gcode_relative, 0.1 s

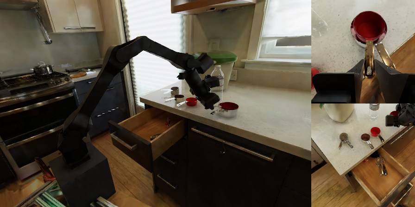R 520 -207 52, 40 -34 -85, -64 -77 1, 17. Camera -79 -473 351, 64 66 -40, 69 -72 -7

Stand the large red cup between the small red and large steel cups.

G91 G1 X0.1 Y0.0 Z9.2 A0.0 B0.0 C0.0 S0.0
